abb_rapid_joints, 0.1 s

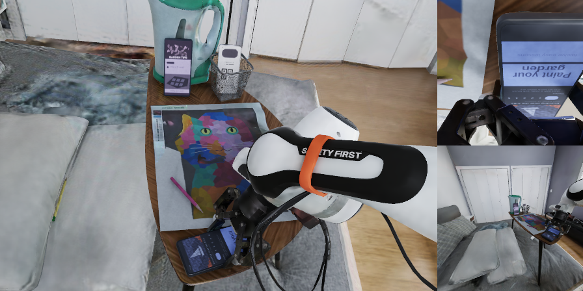R joints 34 -39 -42 -167 5 130 -108, 287 83 17, -13 48 -87, -96 -27 -1, 77. Camera -111 202 702, 70 -15 -70, -12 -99 10
MoveAbsJ [33.9,-38.8,-42.5,-167.1,4.5,130.0,-107.9], vmax, fine, tool0;
g_MoveTo 77.3;

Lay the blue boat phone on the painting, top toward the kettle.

MoveAbsJ [32.3,-42.2,-39.8,-164.7,4.0,124.4,-104.8], vmax, fine, tool0;
g_MoveTo 64.7;
